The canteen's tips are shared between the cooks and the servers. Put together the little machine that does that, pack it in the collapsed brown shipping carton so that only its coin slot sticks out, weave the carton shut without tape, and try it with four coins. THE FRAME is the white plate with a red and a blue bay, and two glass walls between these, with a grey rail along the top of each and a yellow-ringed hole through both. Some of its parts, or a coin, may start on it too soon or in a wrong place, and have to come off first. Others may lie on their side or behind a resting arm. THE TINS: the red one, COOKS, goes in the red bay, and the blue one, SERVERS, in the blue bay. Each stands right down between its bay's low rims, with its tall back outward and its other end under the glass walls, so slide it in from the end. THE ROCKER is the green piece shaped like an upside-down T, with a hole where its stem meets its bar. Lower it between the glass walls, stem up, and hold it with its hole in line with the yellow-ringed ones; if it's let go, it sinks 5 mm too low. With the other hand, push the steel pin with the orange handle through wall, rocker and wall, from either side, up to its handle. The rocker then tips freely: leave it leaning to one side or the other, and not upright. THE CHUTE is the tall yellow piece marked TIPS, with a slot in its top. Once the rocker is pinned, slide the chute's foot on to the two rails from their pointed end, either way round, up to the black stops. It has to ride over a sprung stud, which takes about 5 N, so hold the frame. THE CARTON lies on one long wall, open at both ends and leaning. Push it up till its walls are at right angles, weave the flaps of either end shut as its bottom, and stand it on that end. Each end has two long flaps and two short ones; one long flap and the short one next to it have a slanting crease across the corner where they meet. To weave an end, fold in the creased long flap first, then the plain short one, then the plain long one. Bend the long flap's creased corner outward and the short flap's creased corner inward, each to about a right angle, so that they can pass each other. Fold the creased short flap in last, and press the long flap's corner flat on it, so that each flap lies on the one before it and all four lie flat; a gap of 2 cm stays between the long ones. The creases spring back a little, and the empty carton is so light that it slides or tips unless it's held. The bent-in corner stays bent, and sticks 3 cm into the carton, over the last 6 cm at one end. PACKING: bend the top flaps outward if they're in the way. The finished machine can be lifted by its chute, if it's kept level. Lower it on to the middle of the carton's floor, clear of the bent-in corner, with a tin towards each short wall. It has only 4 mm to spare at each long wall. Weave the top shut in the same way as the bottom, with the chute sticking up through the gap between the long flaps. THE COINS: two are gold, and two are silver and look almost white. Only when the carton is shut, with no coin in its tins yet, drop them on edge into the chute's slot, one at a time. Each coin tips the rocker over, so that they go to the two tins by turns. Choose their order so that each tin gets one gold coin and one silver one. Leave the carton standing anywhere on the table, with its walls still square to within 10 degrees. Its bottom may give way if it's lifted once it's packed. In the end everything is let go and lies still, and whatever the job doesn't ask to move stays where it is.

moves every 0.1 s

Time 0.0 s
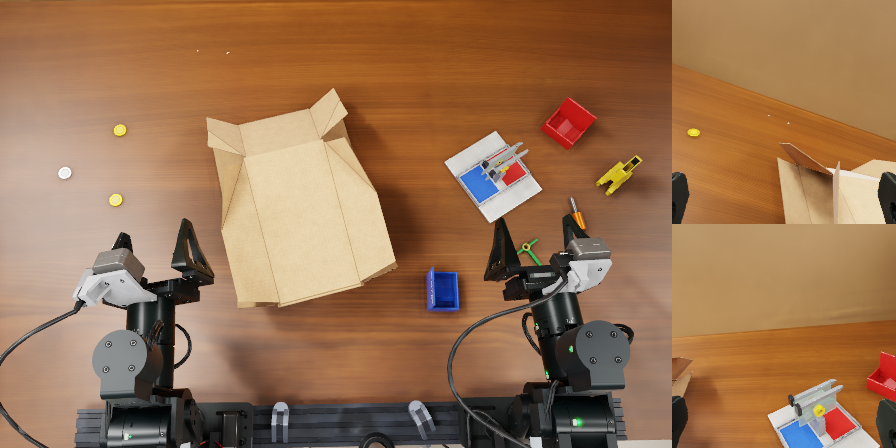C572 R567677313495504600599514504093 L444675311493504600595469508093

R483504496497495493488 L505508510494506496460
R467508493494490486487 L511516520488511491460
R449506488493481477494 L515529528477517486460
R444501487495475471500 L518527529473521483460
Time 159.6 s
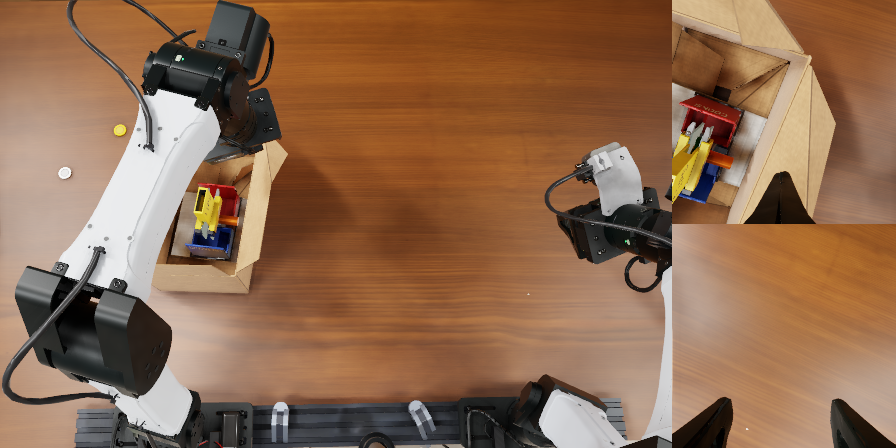C572 R585685316486586549594496534049 L475677338503597524597492521000

L536489436499525508500
L536499437500523507500
L537507439501521506500
L518532463500517505500
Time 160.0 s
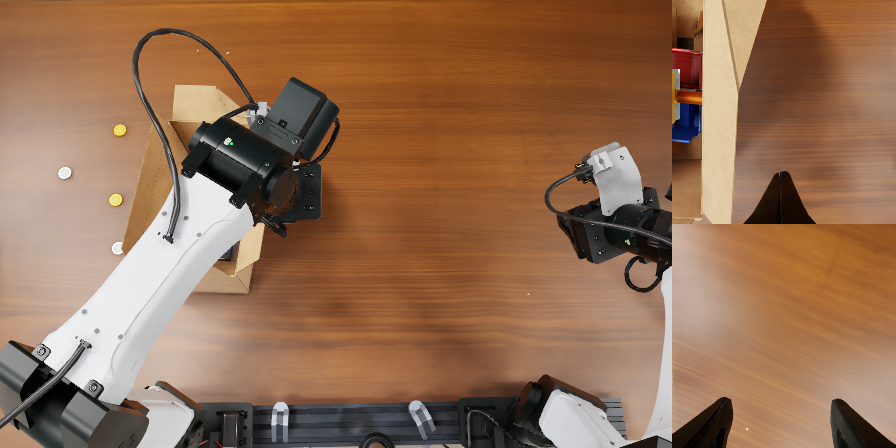C572 R585685316486586549594496534049 L489675316506597525600496493000

L500553489499512503500
L485556501496506504500
L482547500494504504500
L479514501496504502500
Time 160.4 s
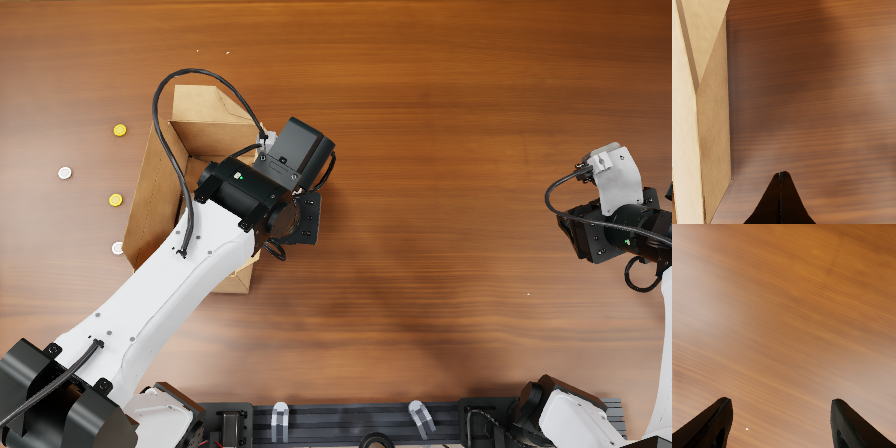C572 R585685316486586549594496534049 L486689315505597525599498487000

L474490501497504501500
L469479502498504500500
L468475506500504499500
L465488509500504499500
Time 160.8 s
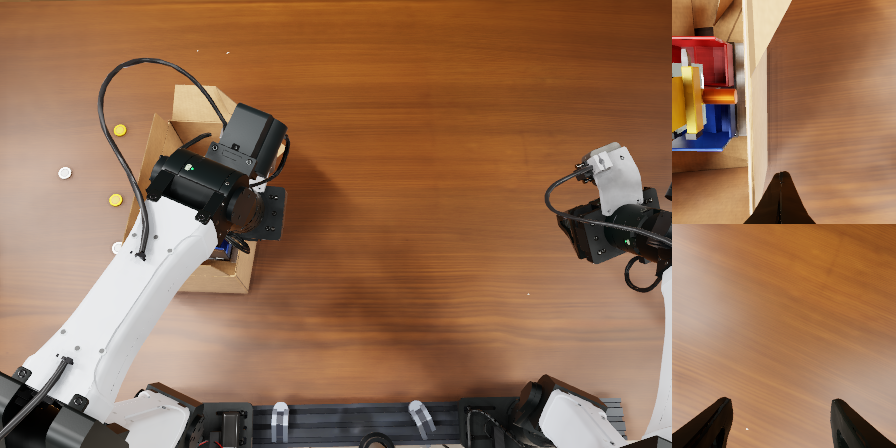C572 R585685316486586549594496534049 L474685315504597523599499487000

L463500509500504500500
L464514507499503500500
L467526505499502501500
L476533502497502501500
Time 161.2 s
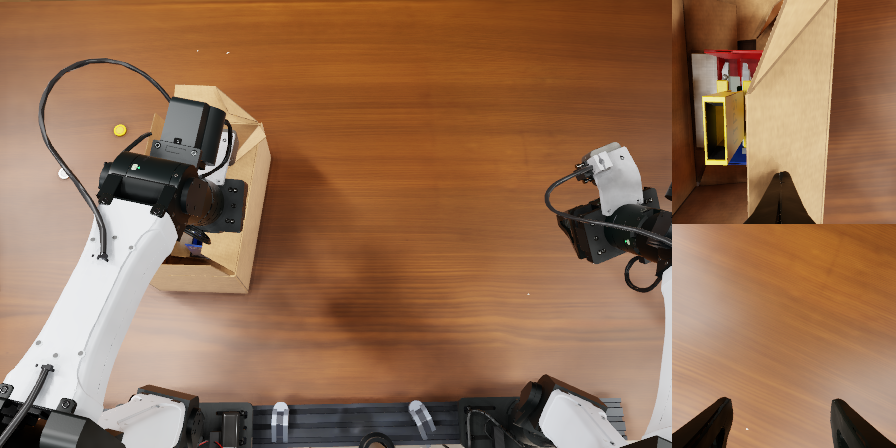C572 R585685316486586549594496534049 L463687318505596526599498487000

L484535499496502501500
L492528498495502501500
L496522497494501501500
L494498488495501501500
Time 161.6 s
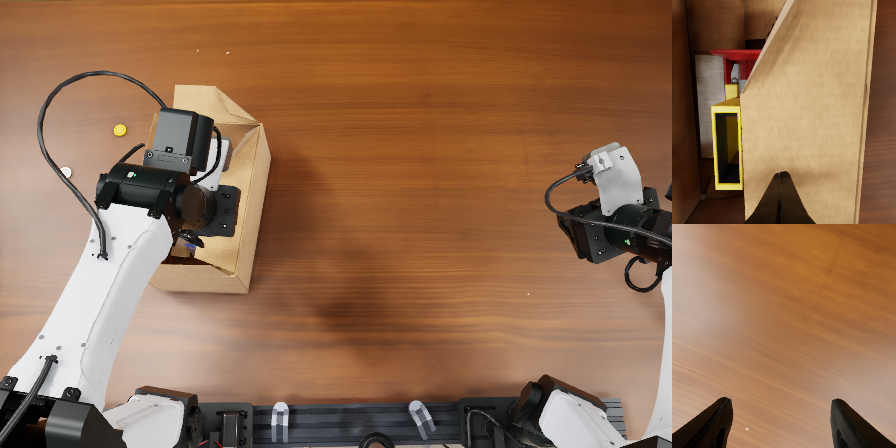C572 R585685316486586549594496534049 L460692318505596526599499486000

L492479479496500501500
L488460470
L489443475503500499500
L487447470504501499500
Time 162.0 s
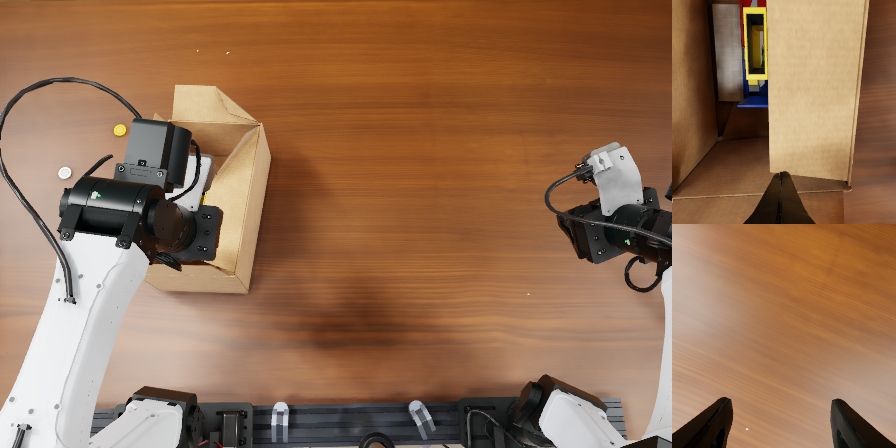C572 R585685316486586549594496534049 L456680305504598521599499486000

L486458463503502499500
L487491461
L488517464501501499500
L492534474
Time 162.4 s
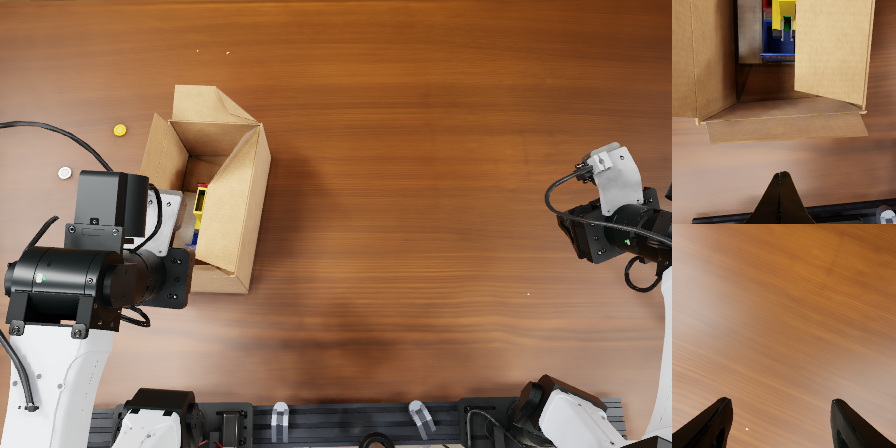C572 R585685316486586549594496534049 L450676292503596526599501487000

L496535487496501499500
L500526502496501498500
L502520508496501498500
L503512507496501498500
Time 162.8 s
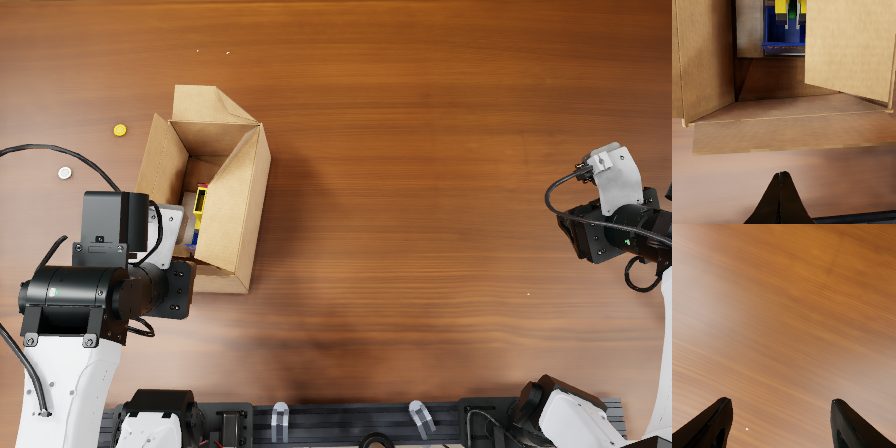C572 R585685316486586549594496534049 L449683292502596527599501486000

L503510503496501498500
L502507500496500498500
L502507500496500498500
L502506500496500498500
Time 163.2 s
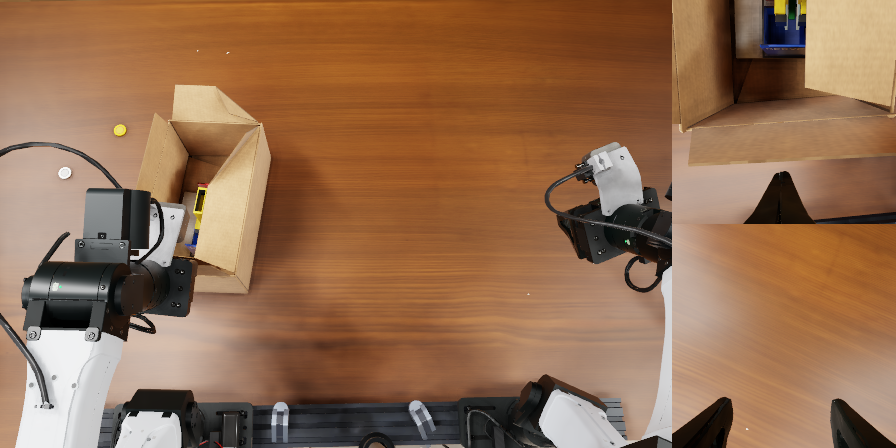C572 R585685316486586549594496534049 L449684292503596526599501486000

L502506500496500498500
L502505500497500499500
L501503500
L501502500
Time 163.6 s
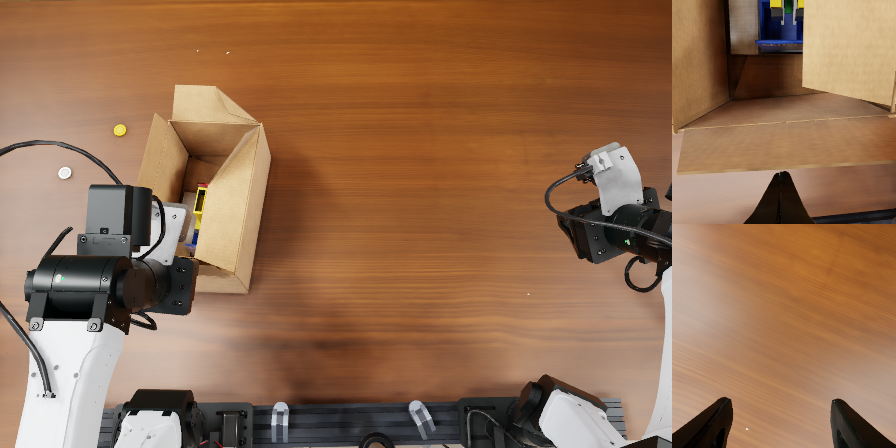C572 R585685316486586549594496534049 L450685292504597524599500486000

hold
hold
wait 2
L499497508500500499500
L497495516501501499500
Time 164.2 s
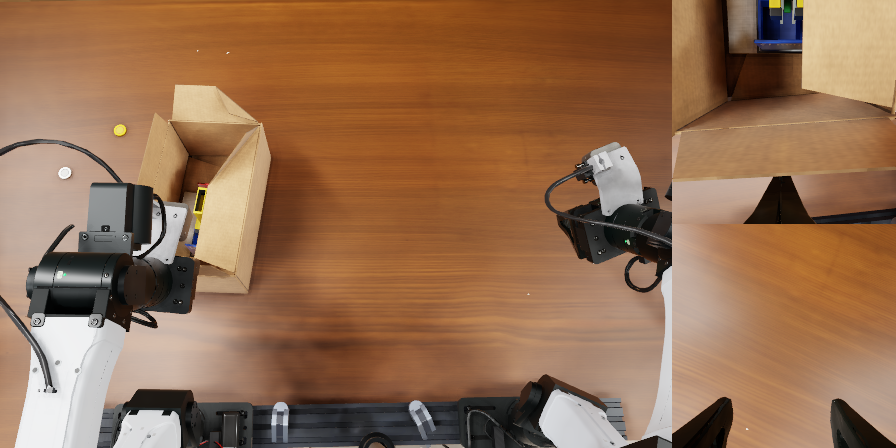C572 R585685316486586549594496534049 L450686293504598522599499486000

L500495528
L502493537504500500500
L503503535503500500500
L502513530502500501500
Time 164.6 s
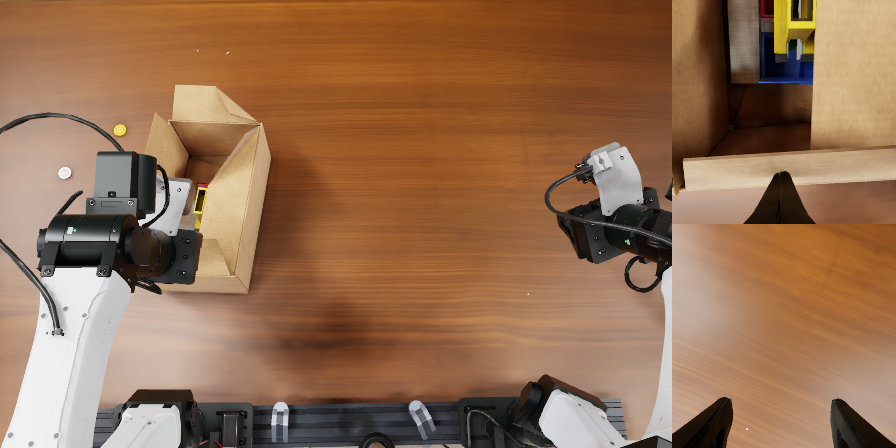C572 R585685316486586549594496534049 L450689303505597522599498486000

L502517521
L501521512
L500515503
L500508500
